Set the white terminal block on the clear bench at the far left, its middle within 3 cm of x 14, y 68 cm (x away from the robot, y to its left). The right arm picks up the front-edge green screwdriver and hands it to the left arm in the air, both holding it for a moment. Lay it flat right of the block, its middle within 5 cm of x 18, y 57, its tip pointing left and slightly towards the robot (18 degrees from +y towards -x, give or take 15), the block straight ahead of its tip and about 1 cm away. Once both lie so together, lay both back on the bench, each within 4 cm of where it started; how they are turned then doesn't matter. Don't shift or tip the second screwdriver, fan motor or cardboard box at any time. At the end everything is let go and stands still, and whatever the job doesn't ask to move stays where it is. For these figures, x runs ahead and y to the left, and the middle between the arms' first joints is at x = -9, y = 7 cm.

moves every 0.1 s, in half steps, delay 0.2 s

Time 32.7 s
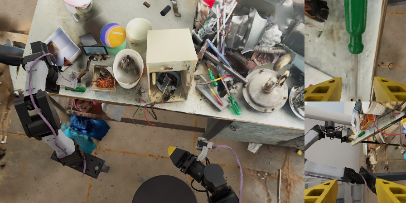C575 R519765282429528564536593500044 L402810352501600500490500400035

L501556498
L501546498
L501536498
L501530496
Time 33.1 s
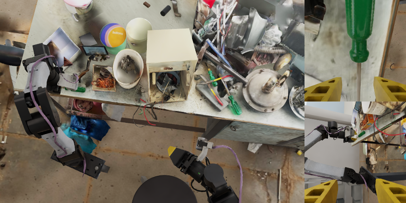C575 R519765282429528564536593500044 L402814353501600501490501400035

L502528493495502497500
L504528491495502497500
L504524491495502497500
L503514495
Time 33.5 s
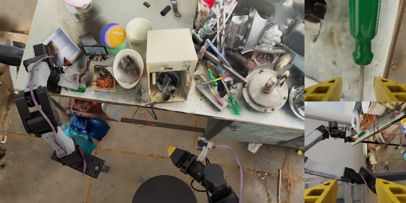C575 R519765282429528564536593500044 L402816353501600501490501401035

hold
hold
hold
hold
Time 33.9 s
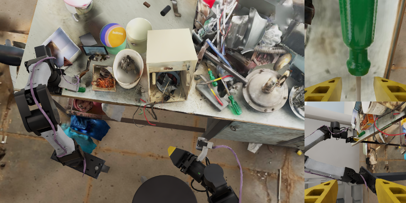C575 R519765282429528564536593500044 L402818353501600500489500401035

hold
L501500498499500498464
L502500499499500498464
L504500499499500498485
L504498499
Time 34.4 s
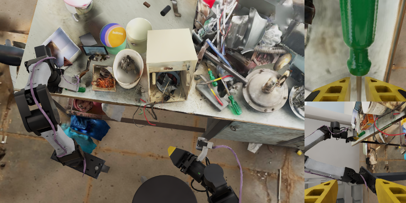C575 R519765282429528564536593500044 L402818353501600500489500401005

L503480495
L502462491
L503440489
L502416491
L507394490509498502496
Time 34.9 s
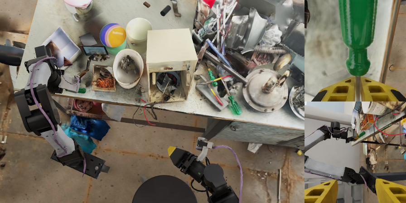C575 R519765282429528564536593500044 L403817350503600496489496401005

L516382481509496502496
L533388464515472496496
L545396452521448492496
L564408441527430484496
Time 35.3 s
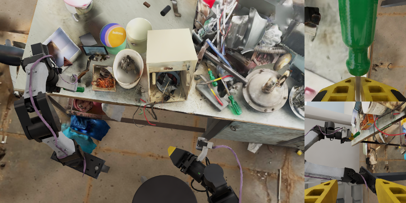C575 R519765282429528564536593500044 L404804348502600500491500400005

L580420430527420478496
L589428425526414468496
L594430426525412462496
L600430428522412452496
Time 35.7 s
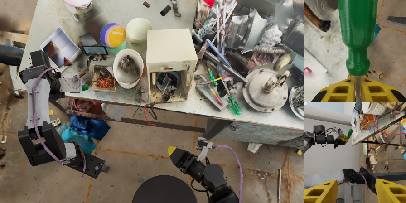C575 R519765282429528564536593500044 L414791338507599515524513404005

L609430428520414445496
L620432425513422434496
L630434424506428426496
L641438425491440417496
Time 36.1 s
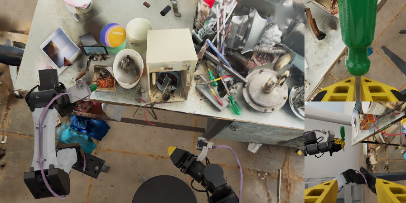C575 R519765282429528564536593500044 L430781325519593531560515421005

L647440430480450412496
L649446438465460412496
L651448447455468413496
L651448460444472420496
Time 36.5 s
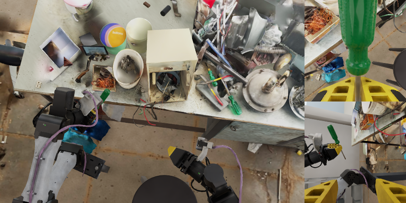C575 R519765282429528564536593500044 L453774310546583531573485433005

L653440470441474423496
L655434473437476430496
L655432475432478434496
L652438480430480443496
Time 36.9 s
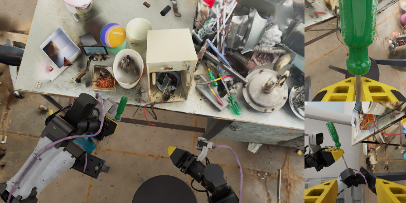C575 R519765282429528564536593500044 L475772300568572509566444451005

L649442483429480447496
L640456490453484457496
L633466494476486465496
L607462503496488470496
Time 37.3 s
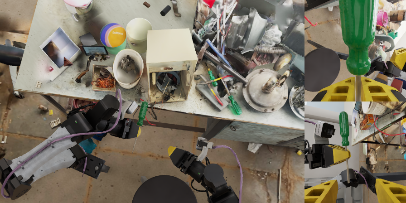C575 R519765282429528564536593500044 L495773293577562487560422483005

L588464517506486471496
L558462528511486474496
L537460527512488478496
L525456524513490480496
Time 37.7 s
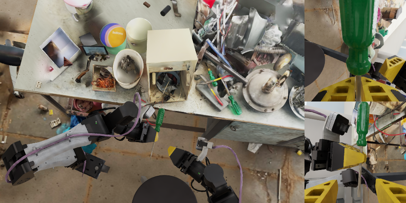C575 R519765282429528564536593500044 L507775291580558484557418489005

L520458519514492482496
L519460517512494482496
L519460516512494482496
L516462514512496484496
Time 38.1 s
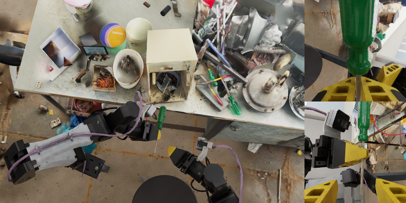C575 R519765282429528564536593500044 L508774292581557486556418490005

L511468511509496487496
L508474508507498490496
L505478503504500493496
L502486501
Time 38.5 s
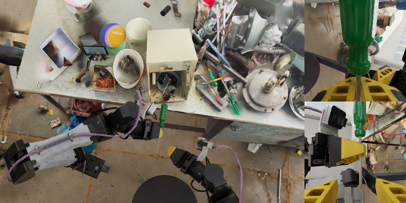C575 R519765282429528564536593500044 L510772294584553490552415488005

L502492499
L500492500
L500494500
L500496500
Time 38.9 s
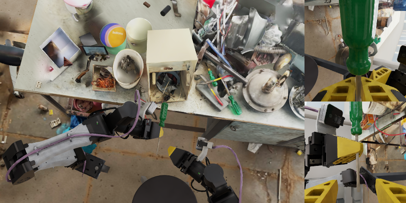C575 R519765282429528564536593500044 L510771294585552491551415487005

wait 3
L499502496
L499502496
hold
hold
R485506504
R470510511
